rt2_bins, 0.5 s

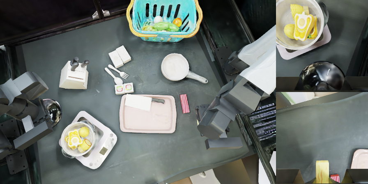R -140 -243 70, -30 9 -95, 30 95 -1, 22. L 58 286 102, -28 -3 -96, -24 97 4, 22. Camera -116 -4 723, 21 -8 -97, -34 -94 0

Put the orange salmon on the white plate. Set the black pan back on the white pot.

0 173 131 129 127 127 125 214 107 115 153 126 128 96 219
